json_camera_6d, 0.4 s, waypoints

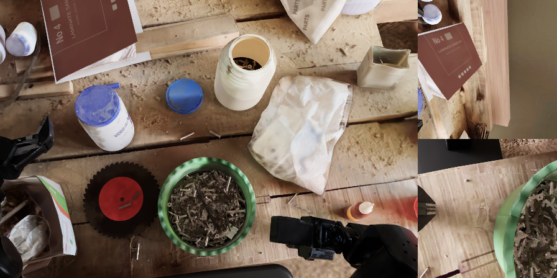R 180 219 853, -35 22 91, 14 -95 28, 2. L -320 -53 659, 20 -82 53, 98 18 -8, 107. Camera 898, 0 -29 -96
{"right": {"position": [0.180, 0.219, 0.853], "rotation": [-0.925, -0.225, -0.305, 0.138, -0.950, 0.282], "gripper": 0.002}, "left": {"position": [-0.320, -0.053, 0.659], "rotation": [0.028, -0.534, -0.845, 0.979, 0.185, -0.084], "gripper": 0.107}}

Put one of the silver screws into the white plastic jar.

{"right": {"position": [0.180, 0.211, 0.838], "rotation": [-0.925, -0.224, -0.306, 0.138, -0.950, 0.279], "gripper": 0.000}, "left": {"position": [-0.320, -0.053, 0.659], "rotation": [0.028, -0.534, -0.845, 0.979, 0.185, -0.084], "gripper": 0.107}}
